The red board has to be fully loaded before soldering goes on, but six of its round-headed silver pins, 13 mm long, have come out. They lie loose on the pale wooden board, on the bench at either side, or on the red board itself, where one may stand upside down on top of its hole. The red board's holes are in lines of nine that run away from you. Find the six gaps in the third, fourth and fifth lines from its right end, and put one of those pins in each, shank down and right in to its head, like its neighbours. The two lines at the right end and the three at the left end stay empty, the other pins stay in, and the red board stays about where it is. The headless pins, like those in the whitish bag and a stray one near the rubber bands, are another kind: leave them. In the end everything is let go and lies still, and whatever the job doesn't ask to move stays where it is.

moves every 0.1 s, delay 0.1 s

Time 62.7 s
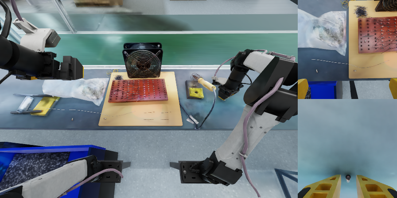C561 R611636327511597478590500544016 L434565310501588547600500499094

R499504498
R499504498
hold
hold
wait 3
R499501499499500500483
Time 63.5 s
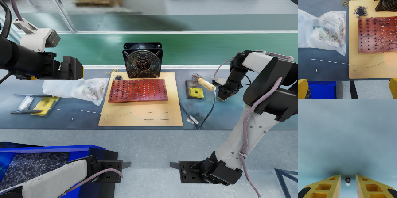C561 R611637327511597477590500544016 L434565310501588547600500499094

R499501499499500500483
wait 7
R501492503502500499496
R503483507505500498496
R502468514509500496496
R501454521514500495496
R493434527519501493496
R484417532523501492496
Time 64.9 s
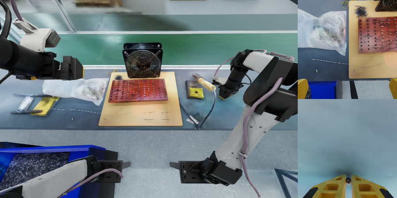C561 R612634328513597480590497544004 L434565310501588547600500499094

R467405537528500493496
R456404538531500494496
R444412534533500497496
R437419530534500500496
R429431524534500505496
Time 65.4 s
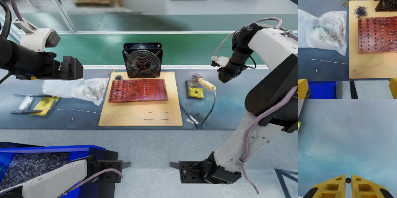C561 R596605342523596513586473543004 L434565310501588547600500499094

R423442515531499509496
R418454508529498513496
R416460503529497515496
R415466496527496519496
R414470490526496521496
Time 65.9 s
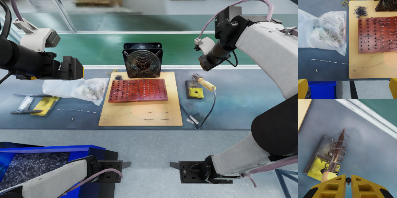C561 R564591349512585551586466538004 L434565310501588547600500499094

R415478483523495524496
R416486478521493525496
R420499472517492527496
R423509468514491527496
R430523463510490526496
